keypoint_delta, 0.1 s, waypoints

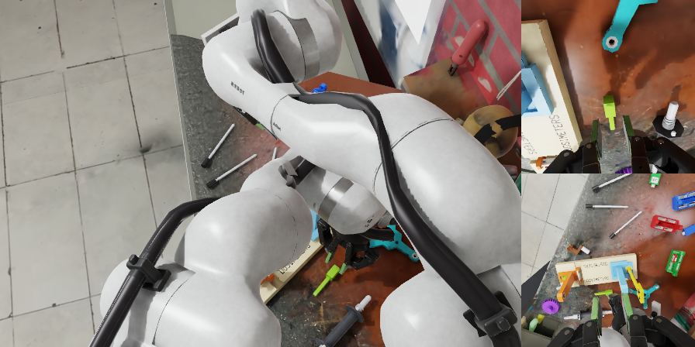R 12 854 627, 0 100 0, 70 0 72, 29. L 156 1150 480, -16 97 -19, 76 0 -65, 31. Camera 1208, 0 86 51, 100 0 0

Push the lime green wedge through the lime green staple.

R500500500497500497502500504 L504504507503500495497500501
